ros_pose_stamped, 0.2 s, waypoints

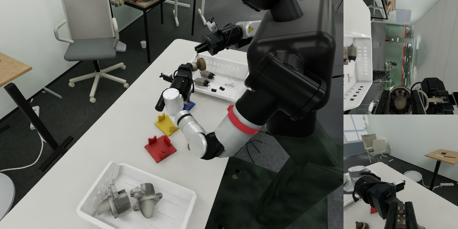R 328 -145 401, 66 72 -22, 73 -68 0, 8. L 354 -108 313, 17 -98 6, 7 7 100, 28. Camera 41 691 913, 31 -61 -73, -89 -45 0
right_pose: {position: {x: 0.3277, y: -0.1452, z: 0.4013}, orientation: {x: -0.718, y: -0.312, z: -0.570, w: 0.251}}
right_gripper: {position: 0.0083}
left_pose: {position: {x: 0.3538, y: -0.1084, z: 0.3126}, orientation: {x: 0.681, y: 0.084, z: 0.032, w: 0.727}}
left_gripper: {position: 0.0278}

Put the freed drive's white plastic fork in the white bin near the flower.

right_pose: {position: {x: 0.3630, y: -0.1826, z: 0.3972}, orientation: {x: -0.729, y: -0.264, z: -0.594, w: 0.213}}
right_gripper: {position: 0.0000}
left_pose: {position: {x: 0.3536, y: -0.1086, z: 0.3117}, orientation: {x: 0.680, y: 0.084, z: 0.029, w: 0.727}}
left_gripper: {position: 0.0000}
